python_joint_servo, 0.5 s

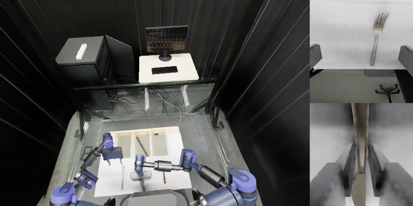R joints 148 -108 -153 -65 45 104 -95, 219 97 28, 0 0 -100, 1 100 0, 14. L joints 53 74 -60 -101 -60 131 -69, 341 313 126, -34 -1 -94, 0 -100 1, 90. Camera -58 -16 1354, 64 -3 -77, -8 -100 -3
right.servo_j([2.584, -1.880, -2.668, -1.137, 0.793, 1.810, -1.664])
right.gripper.move(0.014)
left.servo_j([0.925, 1.290, -1.046, -1.765, -1.044, 2.282, -1.197])
left.gripper.move(0.090)

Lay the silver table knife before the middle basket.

right.servo_j([2.528, -1.884, -2.613, -1.123, 0.705, 1.807, -1.726])
right.gripper.move(0.028)
